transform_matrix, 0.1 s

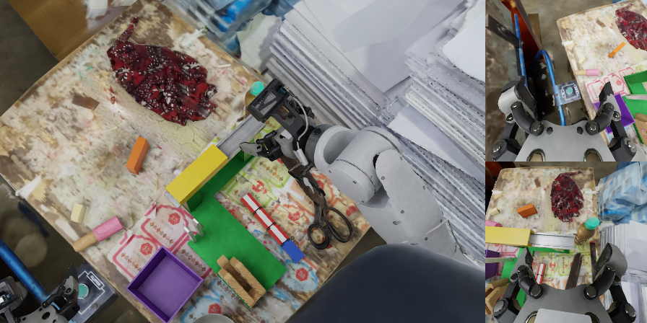R 460 -236 172, 81 14 -57, 17 -99 -1, 121. L 464 247 199, 83 -12 -55, -15 -99 -1, 121. Camera 205 23 998, 25 -21 -95, -64 -77 0
right matrix: 0.561 0.169 0.810 0.460 0.089 -0.986 0.144 -0.236 0.823 -0.009 -0.568 0.172; gripper: 0.121
left matrix: 0.541 -0.148 0.828 0.464 -0.086 -0.989 -0.120 0.247 0.836 -0.006 -0.548 0.199; gripper: 0.121

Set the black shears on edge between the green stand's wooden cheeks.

right matrix: 0.616 0.151 0.773 0.452 0.076 -0.988 0.133 -0.238 0.784 -0.023 -0.620 0.165; gripper: 0.112
